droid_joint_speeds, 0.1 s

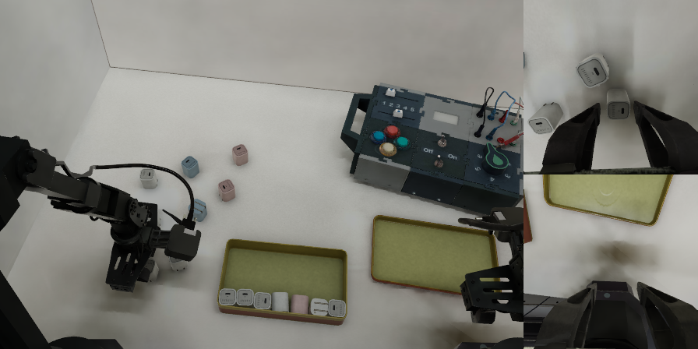R joints -2 -41 71 -1 59 -1, 106 -297 143, 0 0 -100, 1 -100 0, 52. L joints -10 10 56 -1 23 88, 229 256 34, 0 0 -100, -99 14 0, 43. Camera -110 44 820, 57 0 -82, 0 -100 0

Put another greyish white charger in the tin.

[0.00, 0.00, 0.00, 0.00, 0.00, 0.00, 0.22, -0.01, 0.00, -0.01, 0.01, 0.02, -0.02, 0.47]
